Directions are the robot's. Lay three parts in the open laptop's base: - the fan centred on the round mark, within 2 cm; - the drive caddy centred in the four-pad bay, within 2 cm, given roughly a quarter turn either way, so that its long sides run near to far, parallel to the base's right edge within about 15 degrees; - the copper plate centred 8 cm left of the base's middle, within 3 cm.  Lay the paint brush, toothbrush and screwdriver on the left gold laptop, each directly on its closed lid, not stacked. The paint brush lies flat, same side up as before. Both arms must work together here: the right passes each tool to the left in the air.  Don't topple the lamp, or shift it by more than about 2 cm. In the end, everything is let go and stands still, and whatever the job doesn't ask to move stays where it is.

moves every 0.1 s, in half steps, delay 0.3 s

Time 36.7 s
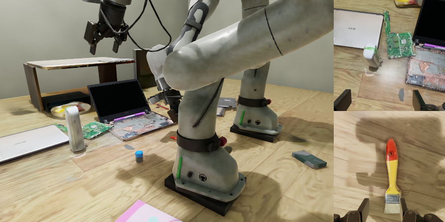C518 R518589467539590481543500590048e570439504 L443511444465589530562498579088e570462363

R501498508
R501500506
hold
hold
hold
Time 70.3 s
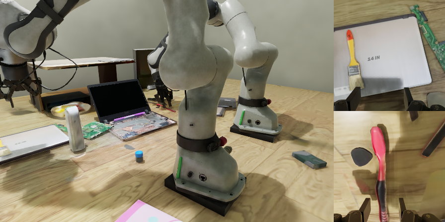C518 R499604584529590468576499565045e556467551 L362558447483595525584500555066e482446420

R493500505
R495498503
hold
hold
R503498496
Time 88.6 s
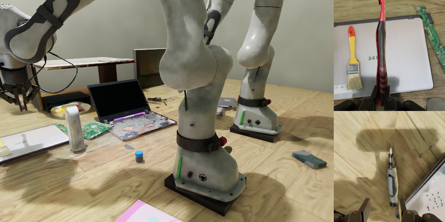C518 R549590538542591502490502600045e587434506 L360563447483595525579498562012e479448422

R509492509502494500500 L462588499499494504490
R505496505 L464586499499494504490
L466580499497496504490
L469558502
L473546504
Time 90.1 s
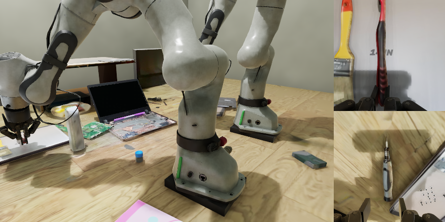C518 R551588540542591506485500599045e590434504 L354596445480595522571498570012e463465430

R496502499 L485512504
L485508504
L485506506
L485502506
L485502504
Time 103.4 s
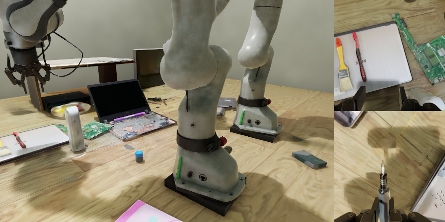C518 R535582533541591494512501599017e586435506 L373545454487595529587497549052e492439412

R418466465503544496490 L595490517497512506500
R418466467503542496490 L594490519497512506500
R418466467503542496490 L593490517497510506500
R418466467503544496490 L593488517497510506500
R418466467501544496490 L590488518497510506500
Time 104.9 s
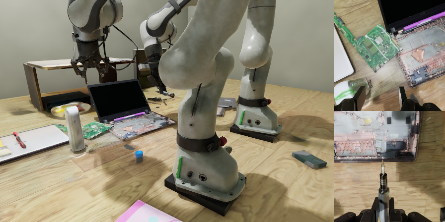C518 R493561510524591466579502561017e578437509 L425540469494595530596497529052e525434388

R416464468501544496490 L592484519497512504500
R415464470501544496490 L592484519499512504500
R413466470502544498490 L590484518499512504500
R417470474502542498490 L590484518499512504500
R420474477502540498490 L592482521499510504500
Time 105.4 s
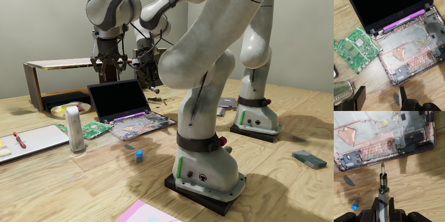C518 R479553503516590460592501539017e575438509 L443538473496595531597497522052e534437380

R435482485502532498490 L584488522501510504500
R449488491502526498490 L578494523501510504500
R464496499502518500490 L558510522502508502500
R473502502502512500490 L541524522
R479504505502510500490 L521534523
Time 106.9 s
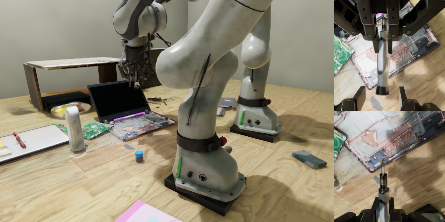C518 R463547497505590458599500512017e571439510 L465546480496596529599500513052e538439374

R503500505 L501512524
R503500505 L499508522
R503500505 L499504520
R503500505 L499502520
R503500505 L499500520
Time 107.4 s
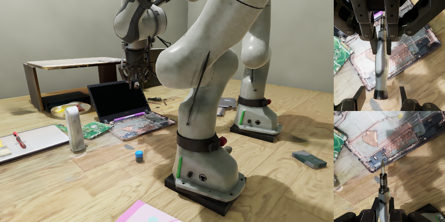C518 R463547497505590458599500512017e571439510 L465548481497596529599500513052e537438376

R503500505 L499500520504502501460
R503500505 L500502516504502501460
R504500503 L500502512502502500460
L499502506502500498468
L500500502500502498483
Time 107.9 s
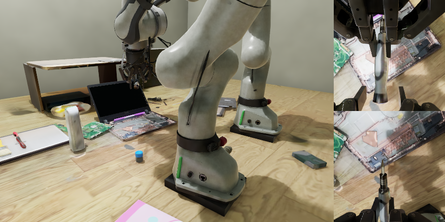C518 R463547497505591458599500512017e571439510 L465548483496595530599500513042e536438376

L500498500500502498483
L500498500500502498484
hold
hold
hold
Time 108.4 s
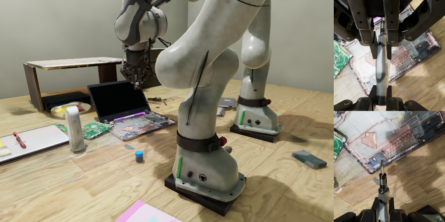C518 R464547498505591459599500512017e571439510 L465549484496595531599500513017e535438377

hold
hold
hold
hold
hold
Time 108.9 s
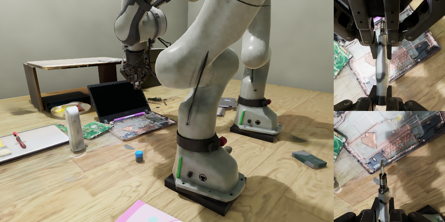C518 R464547498505591459599500512017e571439510 L465549484497595531599499512017e535438377

hold
hold
hold
R500500498498500500534
R500500498498500500534
R500500498498500500534
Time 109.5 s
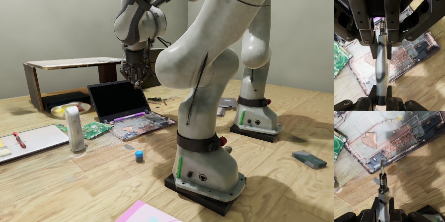C518 R464547498505591459599500512017e571439510 L465548484497595531599499512017e535438377

R500500498498500500524
R500500502498500500512
hold
R501500504
R501500504
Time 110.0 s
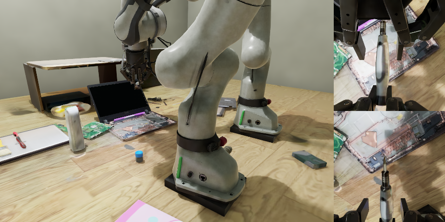C518 R464547497505591459599500512050e571439510 L466549484498595531599499512017e535438377

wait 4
R501494504 L495502493
R501488506 L490504486
R504478517 L477510473
R505466525502502500500 L465516459500498502490
R517470539504504501537 L448526453500496502490
R528478548506506501537 L434536451
R543500556508506499536 L423536459500494502490
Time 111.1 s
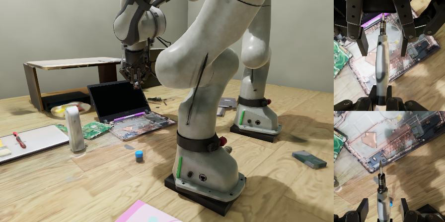C518 R464546499505591458599500512051e572439510 L464549483497595531599499512017e534438377

R558520560510508499524 L414536466498494502490
R568534562512508500512 L409522473496492501490
R570540564514510500500 L404506481496494501490
R568540566516510502500 L399490484496494501490
R568538566516510502500 L399482484496494501490
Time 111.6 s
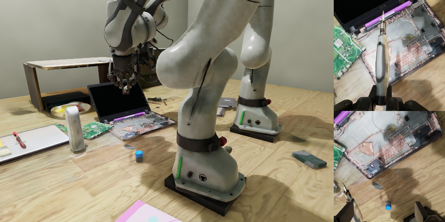C518 R468544508504591459600500508088e576437509 L452553476496595532599498517017e531436380

R567538568518510502500 L402480481496494501490
R567538570518510502500 L404478477496494501490
R567538570518508500500 L405480475494494499490
R569538570518508500500 L405480475494494499490
R569538572520508499500 L405486475494494499490
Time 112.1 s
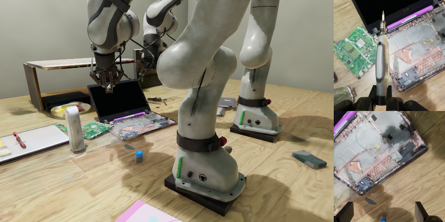C518 R480551519501593464600499500088e582435507 L435550474493594533597499522017e524434388

R571538574520508499500 L402492477494494499490
R571538574520506499500 L402500477494494499490
R571536574520506499500 L402506479496494497490
R571536574521506497500 L402508479496494497490
R569536574521506497500 L400508478496494497490
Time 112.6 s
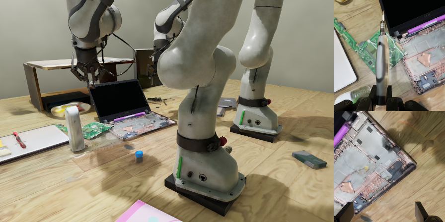C518 R490558530498595469600500493088e587434506 L418545471491594532596500528017e517434394

R569536572521506497500 L400508478496494497490
R569534572521506497500 L400508480496494497490
R569534572521506497500 L400508480496494497490
R569534572519506496500 L400506480496492497490
R567534572519506496500 L398506478496492497490
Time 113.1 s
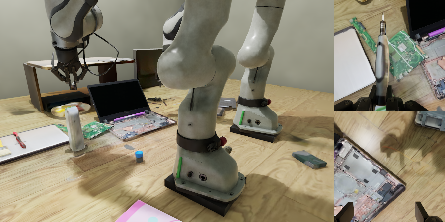C518 R502565542497597476599499486088e590434506 L400545468489595531595500532017e507434402

R567534572519506496500 L398506478496492497490
R567534572519504496500 L396506476496494497490
R567534570519504496500 L396506476496494497490
R565534569519504496500 L396506476496494497490
R565536569517504496500 L396506476498492498490
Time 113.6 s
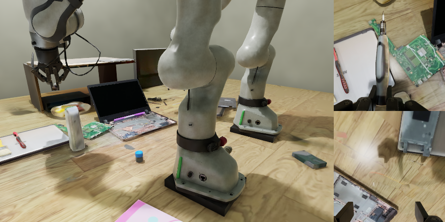C518 R513572554497598483598500478088e591434507 L383545466488595530593500538017e497438411

R563538569517504494500 L404514477498492500490
R561540571515504494500 L410522478496492499490
R559544571515506494500 L432542481496492497490
R559546571515506494500 L450558485496494497490
R554546566513504494500 L467576487498494498490
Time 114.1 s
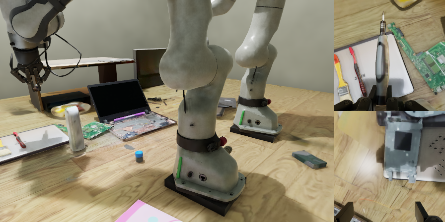C518 R525577566497599490596500472088e592434509 L365546463486595529590500543017e486443419

R548542561513504494500 L479588489498492500490
R536534547511502493500 L486592488498492502490
R523526535509500495500 L489596488498492502490
R511518522507500495500 L496596487498492502490
R504512515506498497500 L498596484498492502490
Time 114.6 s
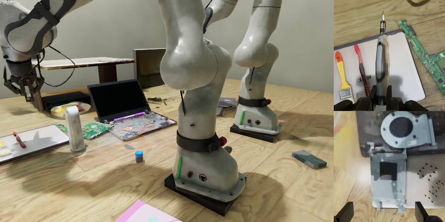C518 R535583578498600496594500467088e590435514 L358558462486595528588499547017e477450424

R500508512506498497500 L500594482498492502490
R498508512506498497500 L500594482498492502490
R499508510506498497500 L500592482498492502490
R501508510506498497500 L500584482500492502490
R501508508 L500562484
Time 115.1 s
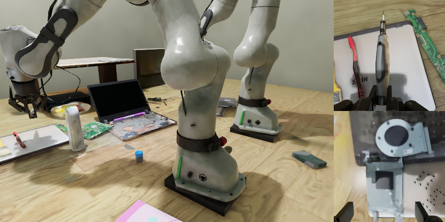C518 R538585580499600497594500466088e589435516 L357576463485595527586499552017e471456429

R499506504 L500550484
R500504502 L498538484
L496532485
L496522485
L494520487
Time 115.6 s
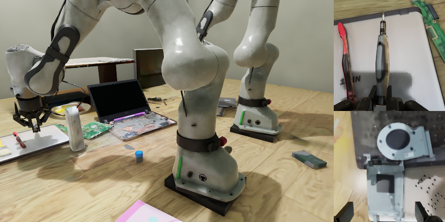C518 R538586581500600500594500466088e589435517 L358591463484595527583498555017e466462431

L493518489
L493518489
L491514489
L491516489
L489516488
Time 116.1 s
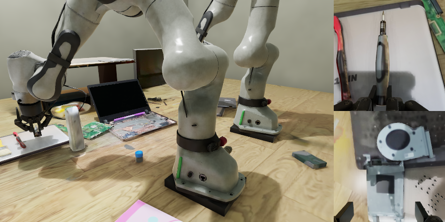C518 R538586581500600500594500466088e588435517 L358595462484595527583498555017e464464431

L489514488
L491514489
L491510489
L491506489
L491504489
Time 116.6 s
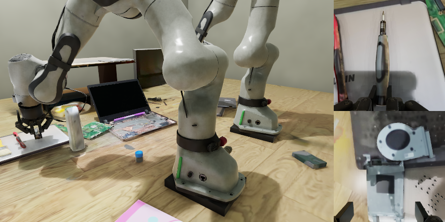C518 R538586581500600500594500466088e588435517 L358598462484595527583498555017e463466431

L491502489
L493502491
L495500495
L498500498
hold
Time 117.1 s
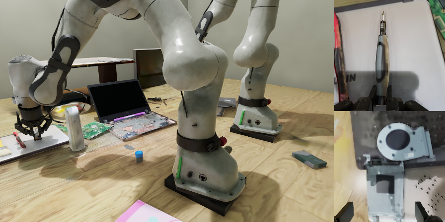C518 R538586581500600500594500466088e588435517 L358599461484595526583499555017e463467431

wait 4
R500506498
R500512500 L500502500
R500528500
R500546500 L500504500
R500564500 L500506500
R502578498 L500506500
R502578498 L500504500
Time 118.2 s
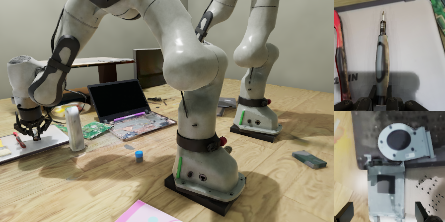C518 R537587581500600500594500466088e588436518 L357599461483595526583499555017e462467431

R502572498
R502558500 L500500502500498500526
R500548502 L498500502500498500526
R497538504 L500500502500498500526
R497532506 L500500502500498500514
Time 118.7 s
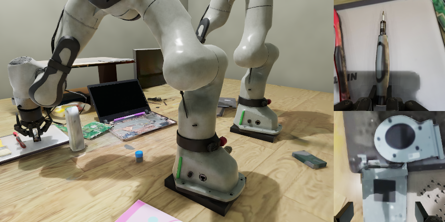C518 R538597581500600500594500466088e582438525 L357600461483595526583500555017e462467431

R497526506
R499522504
R499518504 L502496500
R499516504 L500488500
R499516504 L500470500
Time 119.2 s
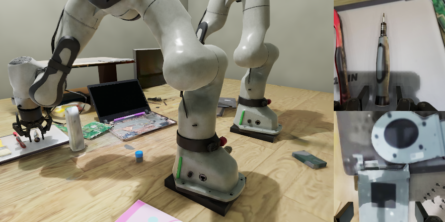C518 R538601581500600500594500466088e580440529 L357600461483595526583500555042e462467431

R499516504 L502450498
R500516502 L505428497
R502512502 L511412495
R502506502 L517402494
L523404491495502495500
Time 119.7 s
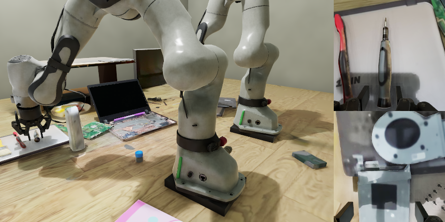C518 R537602581500600500594500466088e579441530 L356597462482595527583500556042e463466431

L528430488495502493500
R502496502 L530442484495502493500
R502496500 L533454482493500493500
R502496498 L533458480493500493500
R500496498 L533462482493500495500
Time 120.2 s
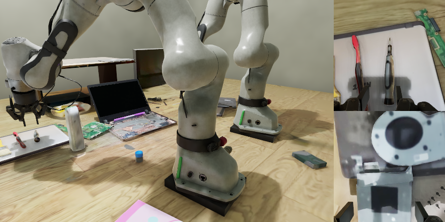C518 R537603581500600500594500466088e578442532 L353582463480594529583500556042e467460429

R500496498 L533466482493500495500
R500496498 L533470482493500495500
R500496498 L533472482493500493500
R500496498 L531472482493502493500
R500496498 L531476482493502493500
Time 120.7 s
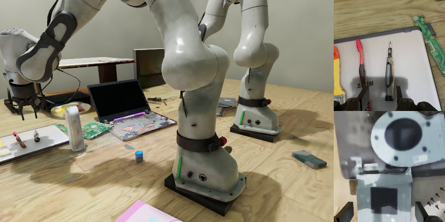C518 R537603582500600500594500466088e578442532 L353576463480594528583500556042e470457428

R500496498 L529478482493500495500
R500496498 L528480484493500495500
R500496498 L528484484493500495500
R502498498 L528486484495500495500
R503498496 L529488482495500495500
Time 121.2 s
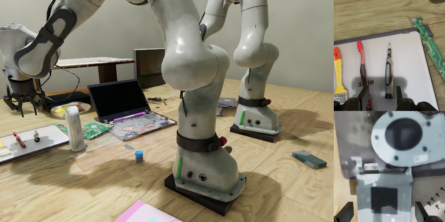C518 R537603582500600500594500466088e578442532 L354572463481594528583500556042e471456427

R503500496 L529490482495500495500
R503500496 L531492482493500493500
R503500494 L529492482493500493500
R503500494 L529492482493500495500
R503500496 L524490485495500495500
L519492491
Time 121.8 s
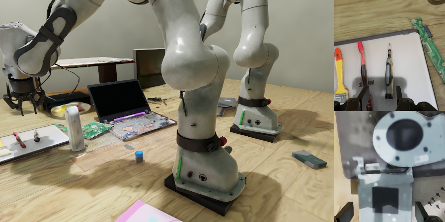C518 R537603582500600500594500466088e578442531 L354571463481594528583500556042e472455427

L513496496
L504500499
hold
L496504501
L494504501
